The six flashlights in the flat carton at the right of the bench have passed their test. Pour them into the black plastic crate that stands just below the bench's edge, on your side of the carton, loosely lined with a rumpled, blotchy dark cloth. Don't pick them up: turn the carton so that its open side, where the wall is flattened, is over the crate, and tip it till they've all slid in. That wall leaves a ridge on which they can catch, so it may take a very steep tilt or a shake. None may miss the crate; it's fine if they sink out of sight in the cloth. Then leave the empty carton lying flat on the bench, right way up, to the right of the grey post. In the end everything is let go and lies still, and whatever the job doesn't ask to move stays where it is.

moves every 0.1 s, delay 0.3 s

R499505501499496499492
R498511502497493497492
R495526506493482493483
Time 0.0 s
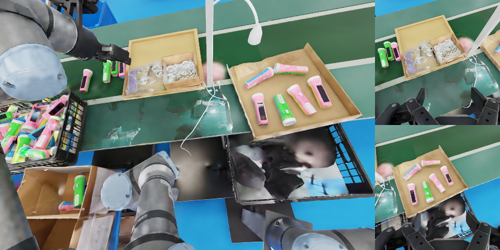C565 R605586300511589545596501474087 L432587350514588545596499472088

R493540509489473490483
R491555512485463486482
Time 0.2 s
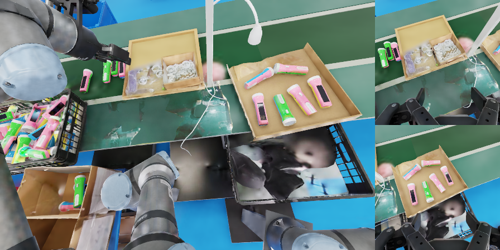C565 R604587301511589544597500476084 L432587350514588545596499472088

R489566514482455484483
R488573515480450482482
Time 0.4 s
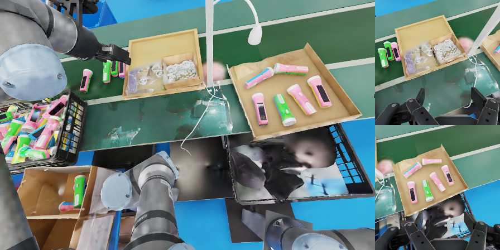C565 R604591302510590541599495486075 L432587350514588545596499472088

R487576515479448481484
R487578515479446480482
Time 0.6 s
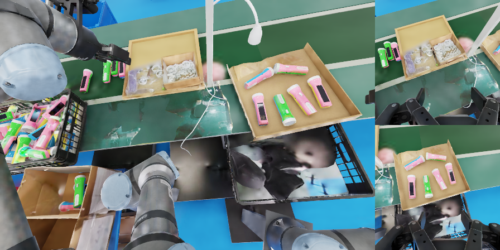C565 R603597303510592538599490499070 L432587350514588545596499472088

R487579516479446480483
R487579516479446480482
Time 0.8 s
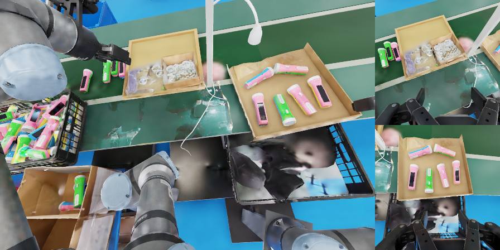C565 R602606305509594532596483521062 L432587350514588545596499472088

R487579516478446480484
R487579516478445480482
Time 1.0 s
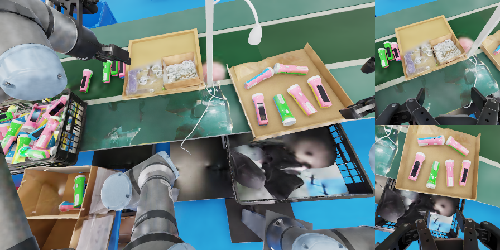C565 R600617307511596524584478549051 L432587350514588545596499472088

R487579516478445480483
R488579516478445480490
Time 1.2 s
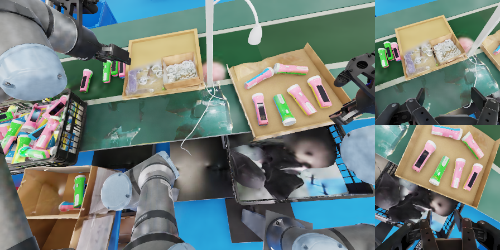C565 R598624309514597520573477564046 L432587350514588545596499472088

R488579516478445480492
R489575515479448481500
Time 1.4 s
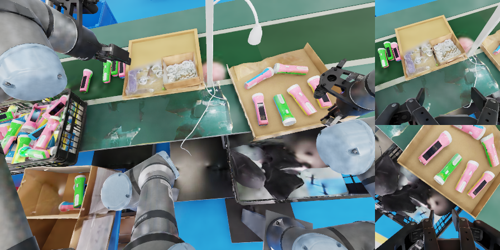C565 R597636311519597513550479584035 L432587350514588545596499472087

R489571515480450481500
R491558512484460485500
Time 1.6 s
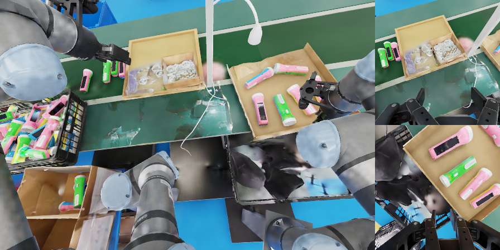C565 R595643313523597510533482593029 L432587350514588545596499472087

R493546509487468488500
R495530506492479492500
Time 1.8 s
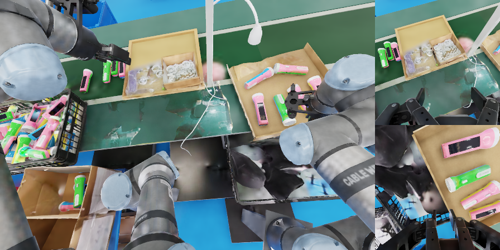C565 R594652315529595508511489599029 L432587350514588545596499472087

R497518503495487495500
R498510502498493497500
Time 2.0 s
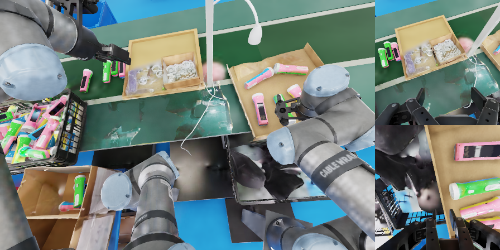C565 R593659316534594506494495600029 L432587350514588545596499472087

R499505501499497499500
R500503501
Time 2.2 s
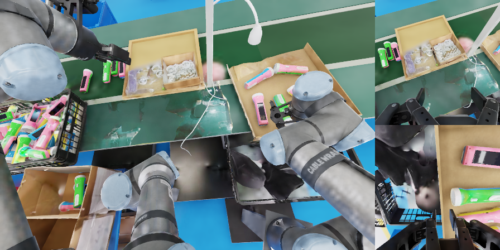C565 R592663317536593506485499599029 L432587350514588545596499472087

hold
hold
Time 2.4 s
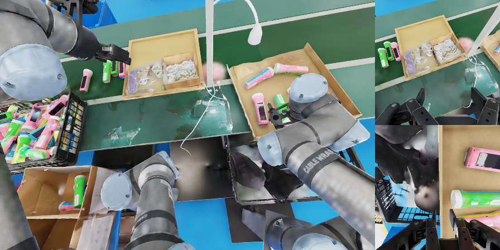C565 R592664317537593506483500599029 L432587350514588545596499472087

hold
hold
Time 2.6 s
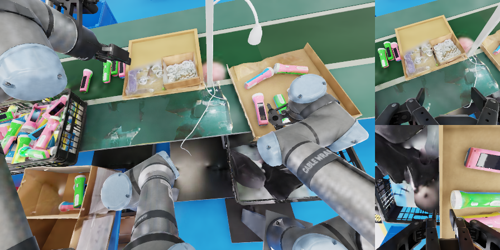C565 R592664317537593507483500598029 L432587350514588545596499472087

R503507499
R506513499
R512529500
R518543500
R521550501500499500500
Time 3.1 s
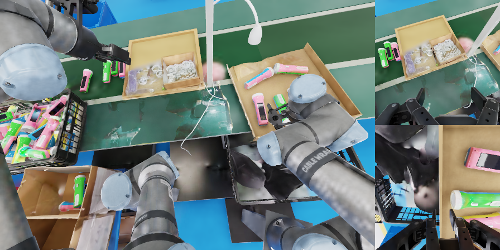C565 R593665317537593506483500599029 L432587350514588545596499472087

R521552501
R518543501
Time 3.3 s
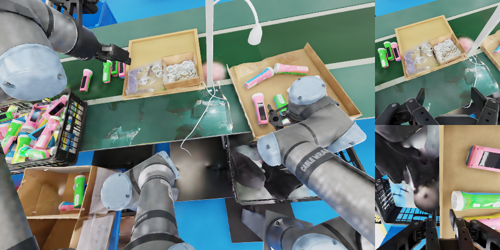C565 R595670317537593506483500599029 L432587350514588545596499472087

R514534501
R510521501500500499470
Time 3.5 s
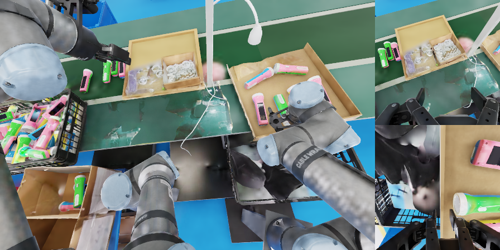C565 R597675317537593507482500598029 L432587350514588545596499472087

R506511500500500499470
R503505500500500499470
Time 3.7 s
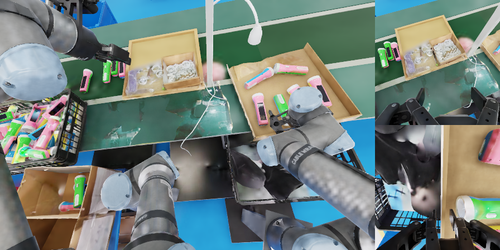C565 R599681318536593507482500598029 L432587350514588545596499472087

R502503499
R501500497499500500483
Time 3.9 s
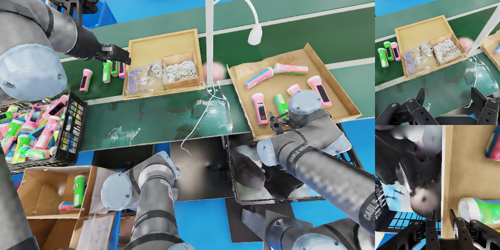C565 R600682318537593507482499598029 L432587350514588545596499472087

R501499497499500500493
R500496495499500500493
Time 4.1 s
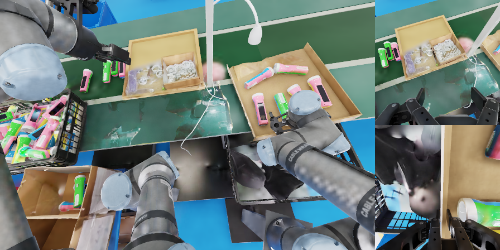C565 R600682318537593507482499598007 L432587350514588545596499472087

R499497496499500500493
R499497497
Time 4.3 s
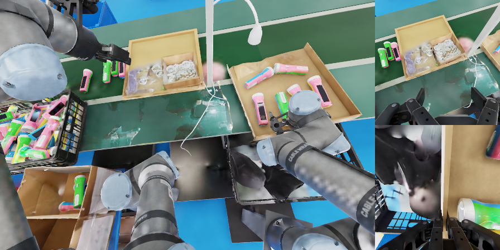C565 R600682318537593507482500598007 L432587350514588545596499472087

R499498498
hold
